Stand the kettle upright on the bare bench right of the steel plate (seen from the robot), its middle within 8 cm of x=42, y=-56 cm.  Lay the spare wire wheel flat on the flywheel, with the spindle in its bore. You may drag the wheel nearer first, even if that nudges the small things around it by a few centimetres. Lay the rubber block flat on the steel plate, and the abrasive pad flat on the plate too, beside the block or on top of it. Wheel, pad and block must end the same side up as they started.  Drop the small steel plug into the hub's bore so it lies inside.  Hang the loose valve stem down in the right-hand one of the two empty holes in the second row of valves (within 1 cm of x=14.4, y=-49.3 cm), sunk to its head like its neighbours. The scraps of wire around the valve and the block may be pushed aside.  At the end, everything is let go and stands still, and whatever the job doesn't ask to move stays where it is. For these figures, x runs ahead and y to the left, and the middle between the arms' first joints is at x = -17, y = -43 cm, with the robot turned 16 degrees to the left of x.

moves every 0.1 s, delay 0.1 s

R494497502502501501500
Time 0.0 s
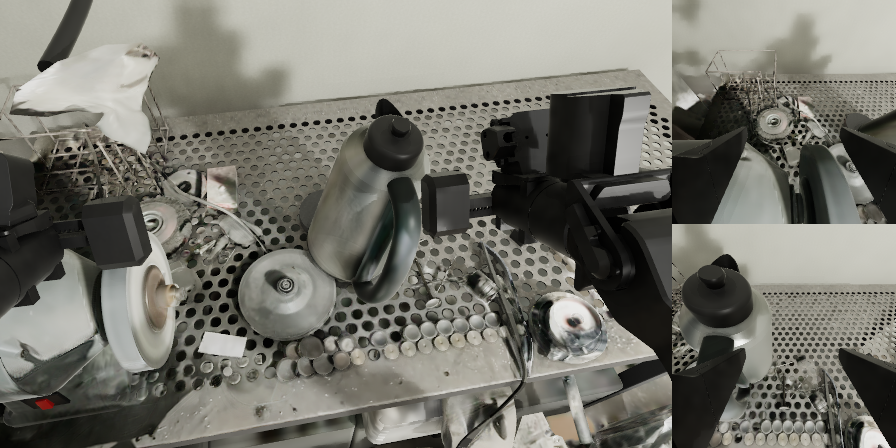C555 R545597330487561579599501516086 L433591314489556582599499514087

R479491507507502504500
R461482510512504508500
R451476508515505512500
R453476502514504514500
R468483499510502511500
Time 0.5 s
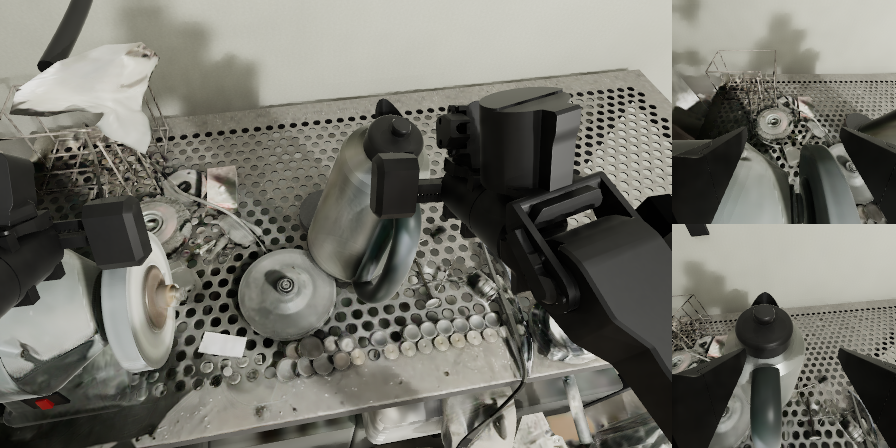C555 R526589333485543589599513511086 L433591314489556582599499514087

R487492499504501506500
R497498500
hold
hold
hold
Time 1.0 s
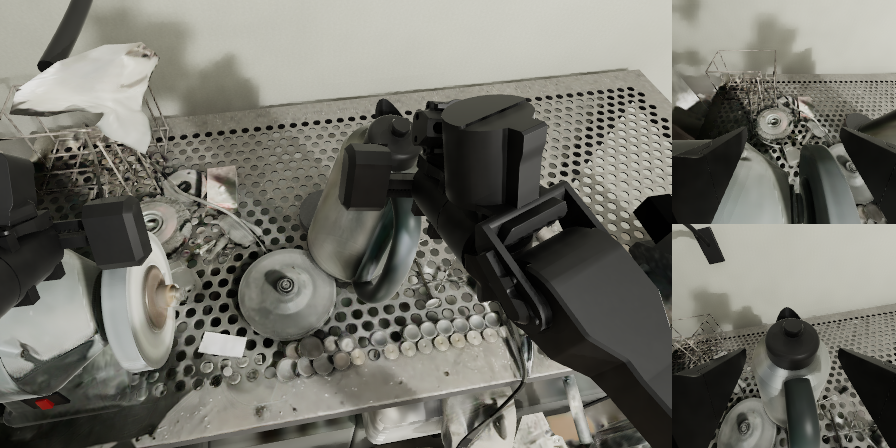C555 R523587333483539591598517511086 L433591314489556582599499514087

R500502505
R499507509
R498510512
R497510512500500499500
R498509512
R498508509
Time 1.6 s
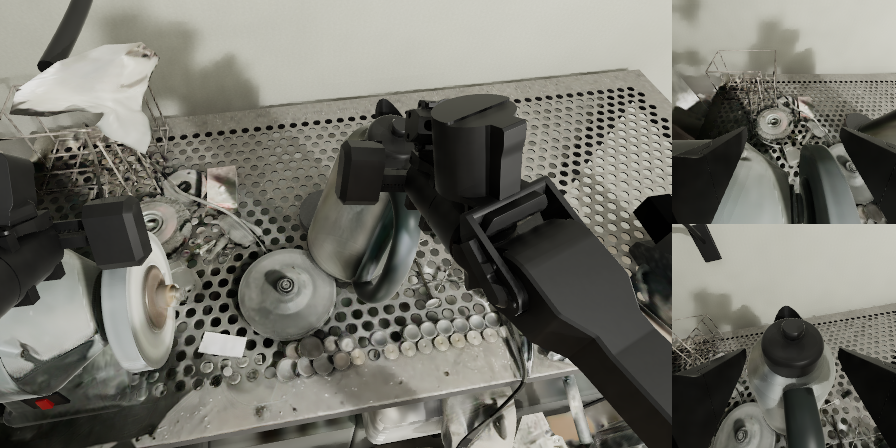C555 R522591338484539591598517511086 L433591314489556582599499514087

R498507510
R497507512
R497505513
R498505512
R497504510
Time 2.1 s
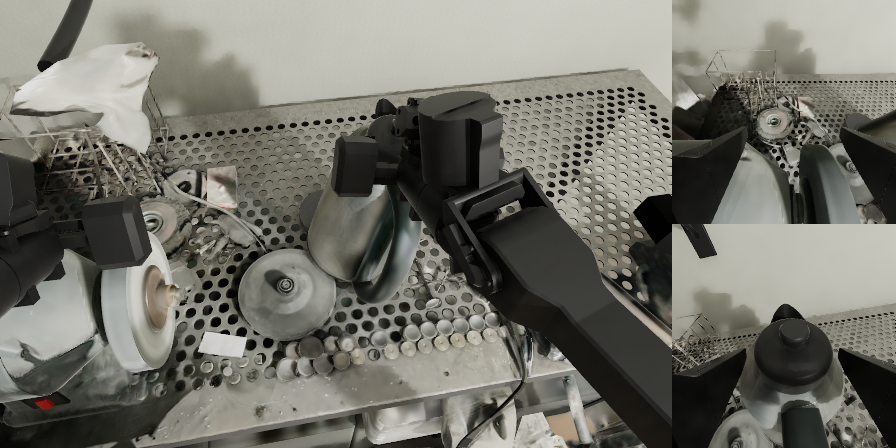C555 R521594344484539591598516510086 L433591314489556582599499514087

R498504508
R499502506
R500501504500500499460
R500499501500500500460
R500499500500500500460
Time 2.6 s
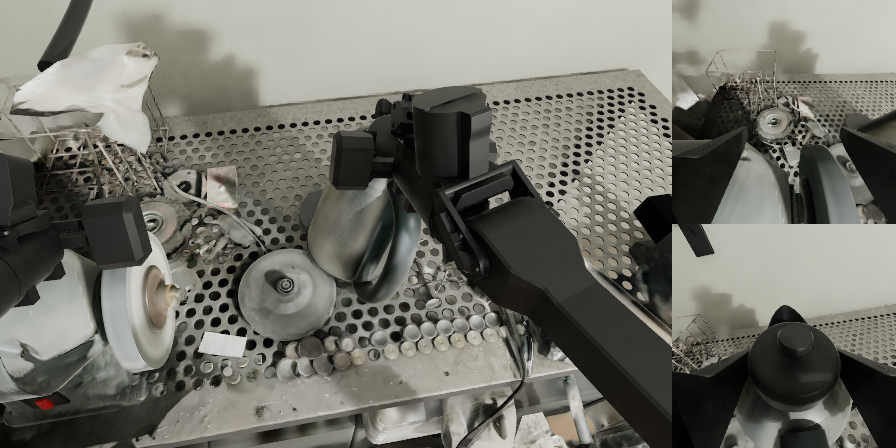C555 R520595346483539590598516511070 L433591314489556582599499514087

R500500500500500500460
R500500500500500500460
R500500500500500500460
R491486503499500496490
R481473507497500492490
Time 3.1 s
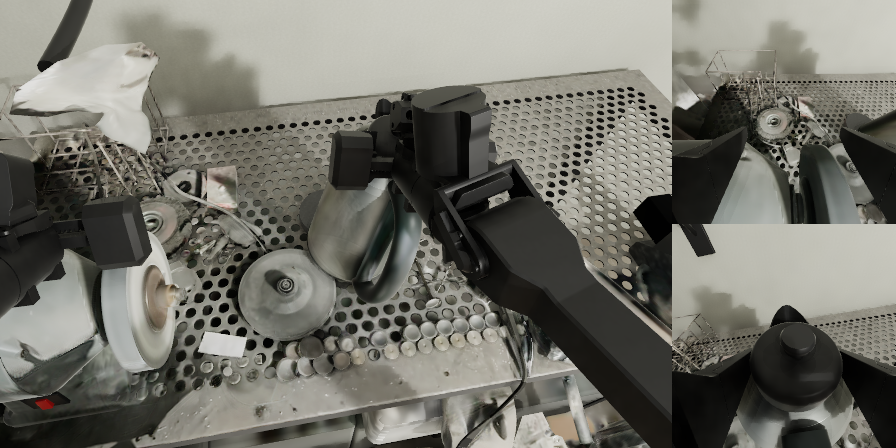C555 R519595347484541590598515510070 L433591314489556582599499514087

R472466510497501489490
R468464512497501488490
R480477508499501493490
R494489502
R502495500
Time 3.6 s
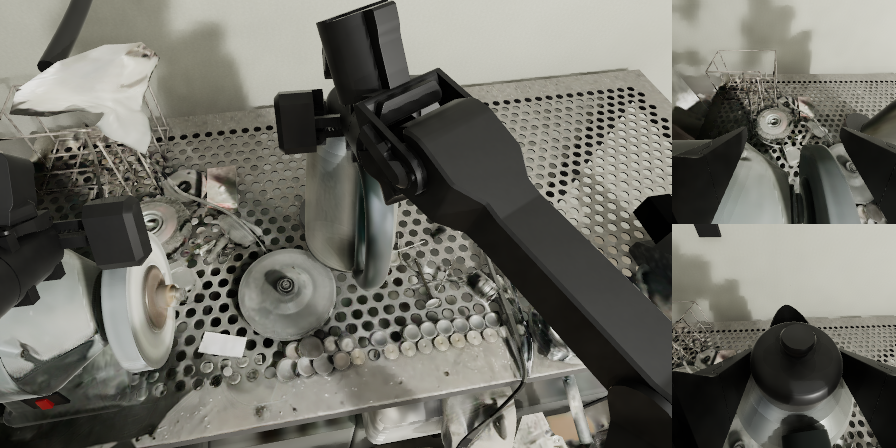C555 R508586351492549587599499510070 L433591314489556582599499514087

R501494500
R501493500
R501493500
R500495499
R500497500
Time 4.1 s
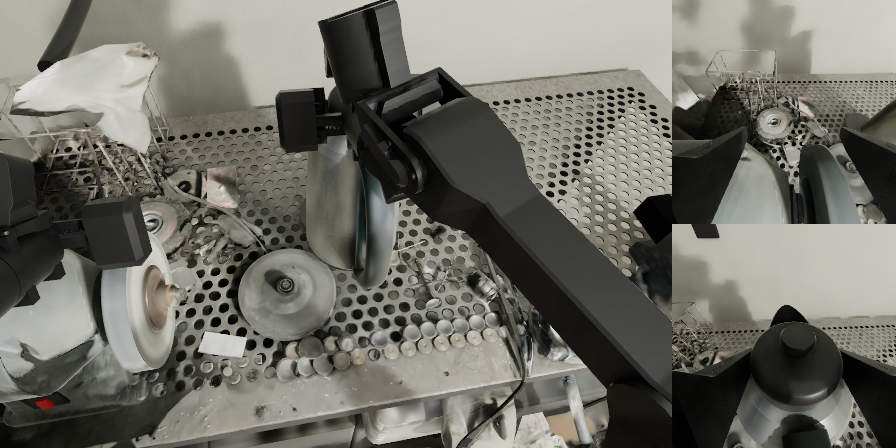C555 R508585351492548587600500510070 L433591314489556582599499514087

hold
hold
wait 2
R503501504
R509502515499499499490
R519505530498497499490
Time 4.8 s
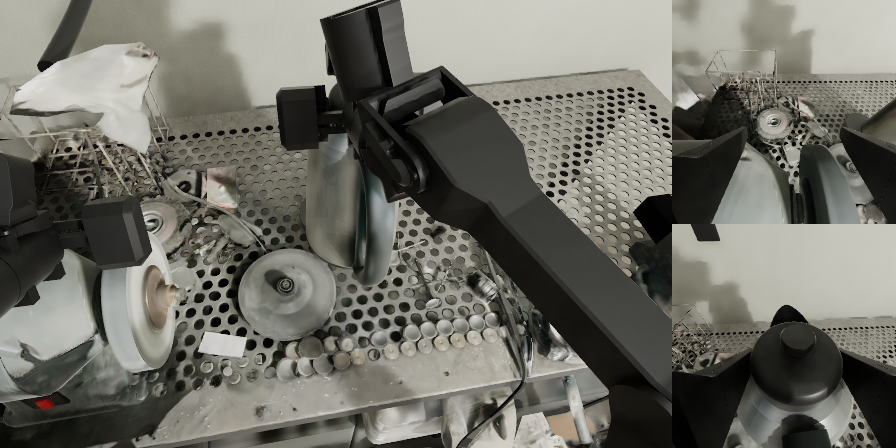C555 R510584353491548587599500510070 L433591314489556582599499514087

R529507542497495499490
R540508550497495499490
R550508552498494500490
R559509550500493500490
R565509545501493500490
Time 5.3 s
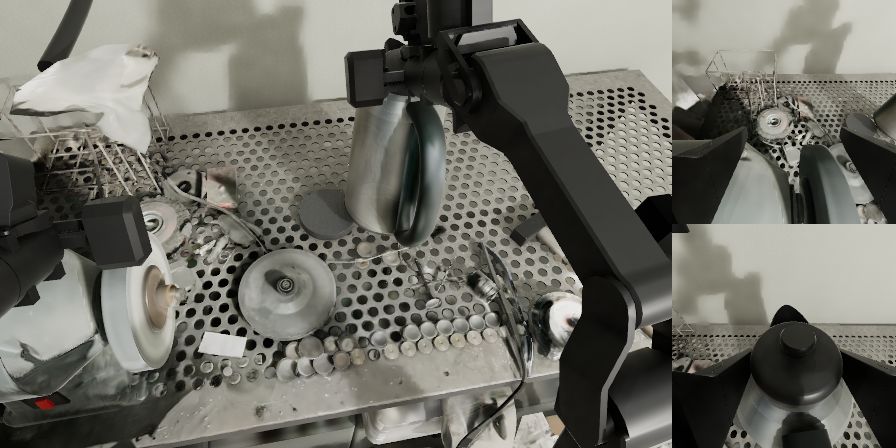C555 R532589377484552584598501518070 L433591314489556582599499514087

R565507537502494500490
R560505527503495500490
R547505518503496500490
R528503510502496500490
R510501504
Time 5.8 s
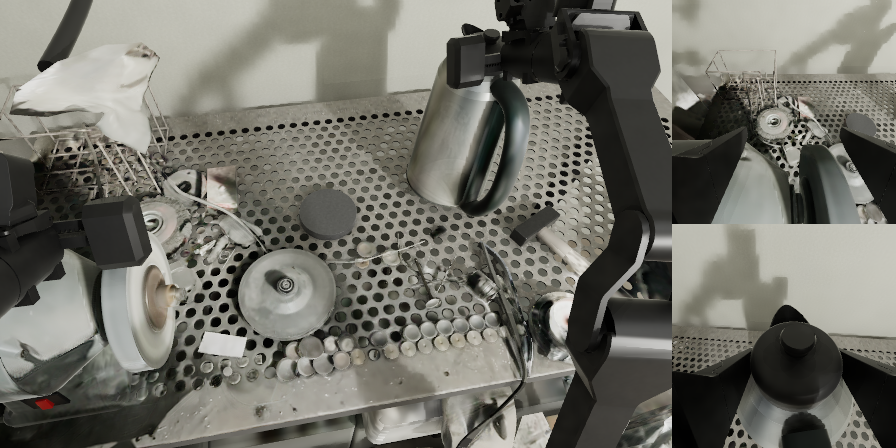C555 R560593390478548585597500525070 L433591314489556582599499514087

hold
R498499499
hold
hold
hold
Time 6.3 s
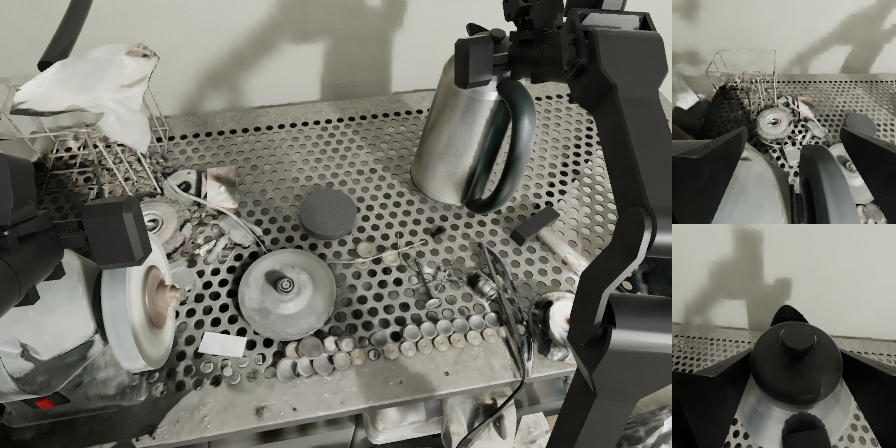C555 R559592390477548585596500526070 L433591314489556582599499514087

hold
R499506500
R500512500
R500516501
R500513500
R500511500
R500511500
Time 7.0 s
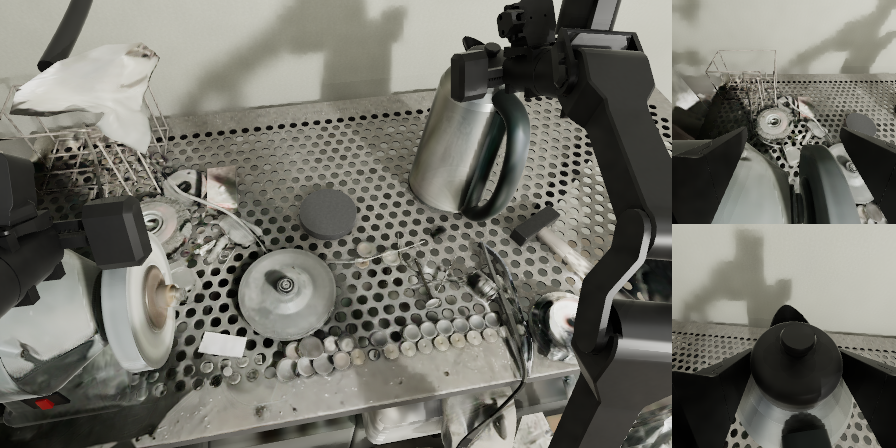C555 R559599390477548584596500526070 L433591314489556582599499514087

R500510500
R500509500
R500508500499500500516
R500506501498500500516
R500506501498501500516
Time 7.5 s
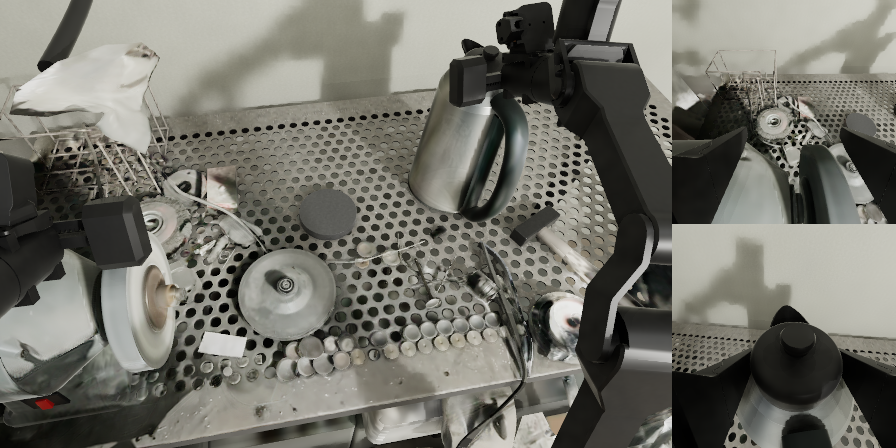C555 R560598390477546586596500526086 L433591314489556582599499514087

R500507500
R500510500
R501508500
R506493484
R510479467
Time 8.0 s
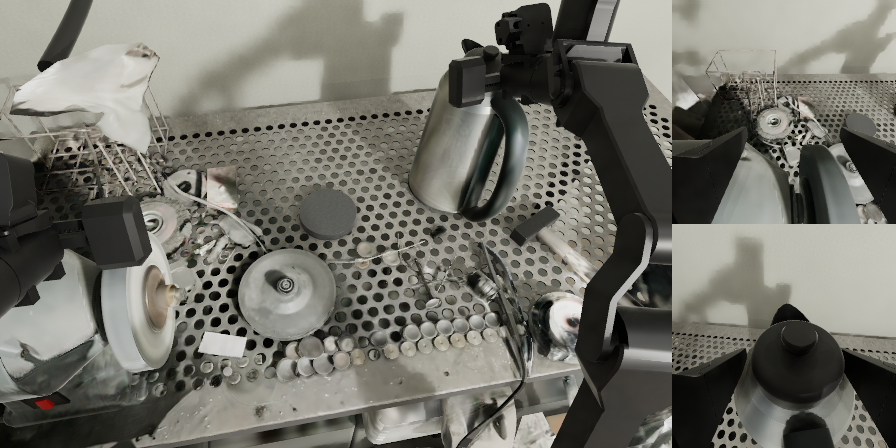C555 R560599388477547585597500526085 L433591314489556582599499514087

R503469460500500500484
R494467461500500500484
R481470464500499500465
R474471467500500500477
R481484481500500501481
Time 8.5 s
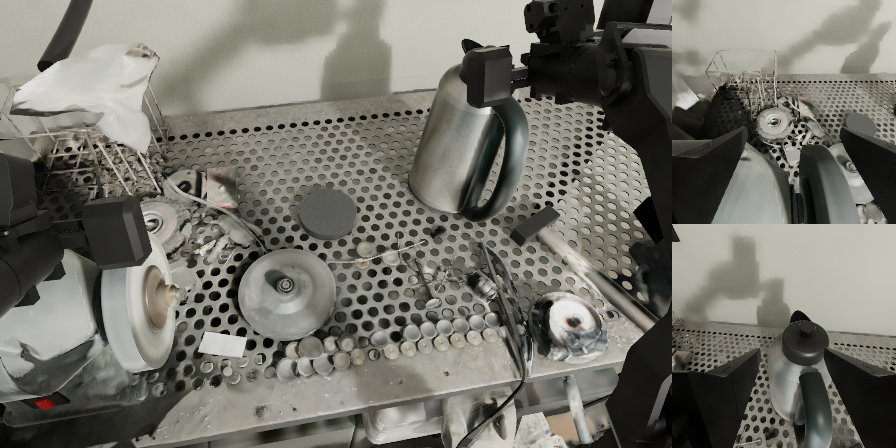C555 R555582369476546585596500527037 L433591314489556582599499514087

R494495494
R502503501
R500503501
hold
hold
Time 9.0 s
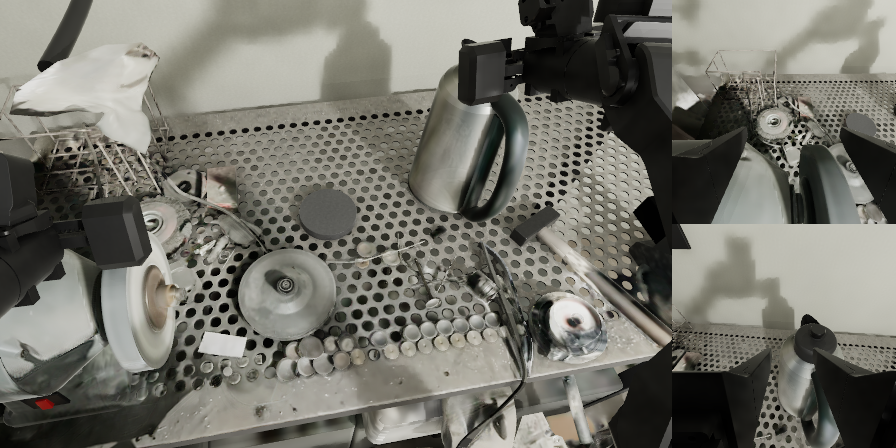C555 R554581368477546585597500526038 L433591314489556582599499514087

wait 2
R499502499
R498506498498500500500
R496514496497500500500
R495521493497501500500
R493528491496501500500
R492534488494501499500
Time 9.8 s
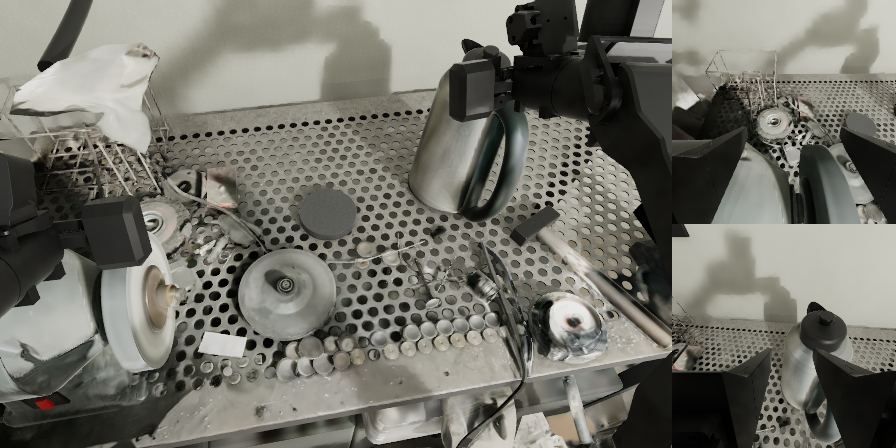C555 R551589365477550583597501526038 L433591314489556582599499514087

R491539485494501499500
R490544481493501500500
R491547477493501499500
R491550473493502499500
R491553470493502499500
